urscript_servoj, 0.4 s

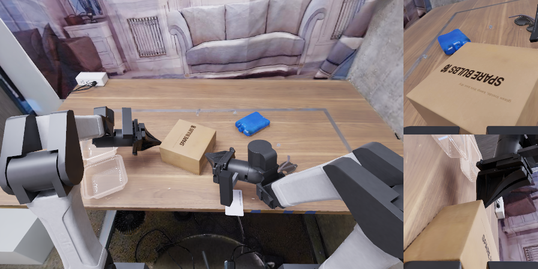R joints 27 97 31 50 -38 -83, 350 9 96, 39 89 -22, 35 8 93, 0. L joints 12 114 72 -31 73 87, 421 186 71, 29 -92 -28, -94 -21 -26, 0. Camera -62 24 622, 69 1 -72, 1 -100 -1
servoj([0.4794, 1.6919, 0.5382, 0.8665, -0.6579, -1.4542]) # right
rq_move(255) # right
servoj([0.2089, 1.9893, 1.2652, -0.5342, 1.2762, 1.5168]) # left
rq_move(255) # left

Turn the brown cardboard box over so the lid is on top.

servoj([0.4712, 1.7075, 0.5232, 0.7936, -0.6324, -1.4403]) # right
servoj([0.2427, 2.0139, 1.2881, -0.4910, 1.2463, 1.5257]) # left
